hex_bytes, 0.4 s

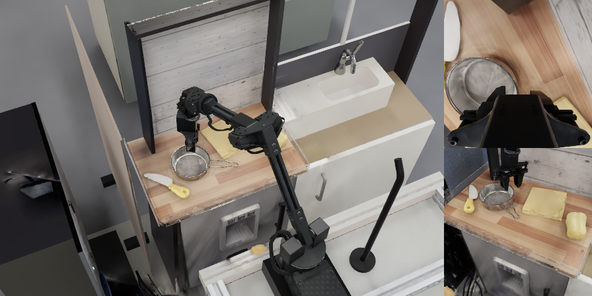R -71 1158 856, -2 99 -11, 11 11 99, 29. Camera 1196, 0 81 59, 100 0 0

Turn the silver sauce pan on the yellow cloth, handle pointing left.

81F821827800800800736
